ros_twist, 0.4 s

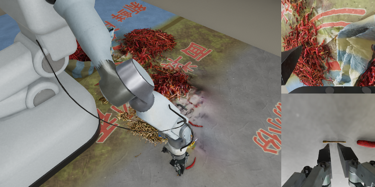R 104 -672 12, -3 -26 -96, 99 -11 0, 14. L 379 218 202, 39 -43 -81, -65 49 -58, 101. Camera -344 -845 990, 51 48 -72, 69 -73 0

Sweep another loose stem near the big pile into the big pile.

right_twist: {linear: {x: 0.011, y: 0.044, z: 0.002}, angular: {x: 0.01, y: 0.01, z: -0.62}}
right_gripper: {position: 0.014}
left_twist: {linear: {x: 0.000, y: 0.000, z: 0.000}, angular: {x: 0.00, y: 0.00, z: 0.00}}
left_gripper: {position: 0.101}
